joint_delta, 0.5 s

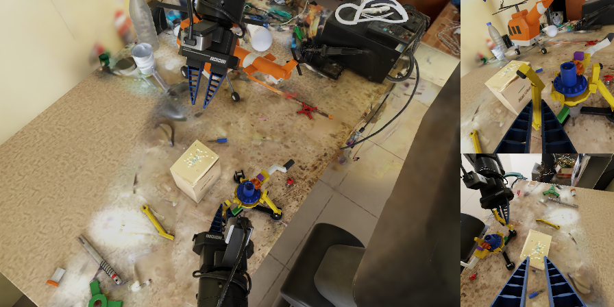R joints -92 -54 101 -65 21 -62 -10, 424 -64 267, -18 68 -71, 97 26 1, 21. L joints 11 41 -34 -102 138 23 -130, 277 64 118, 55 -79 -27, -83 -49 -26, 10. Camera 156 215 733, 27 -40 -88, -82 -57 0

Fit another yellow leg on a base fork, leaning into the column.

R546516457522538498502501 L454502487599573585412490
